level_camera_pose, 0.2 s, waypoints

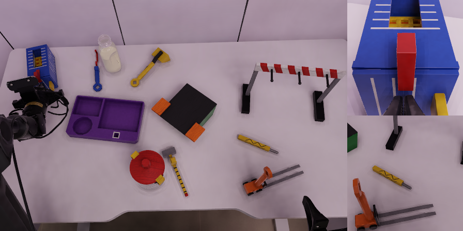R 289 591 108, -13 49 86, 99 2 14, 100. L -440 804 498, -23 48 85, 97 1 26, 0. Camera 850, -3 90 44, 100 3 0
R572648277487549586599502514100 L390701375477548585597501526000

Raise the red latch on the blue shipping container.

L390696375478547585597500525000
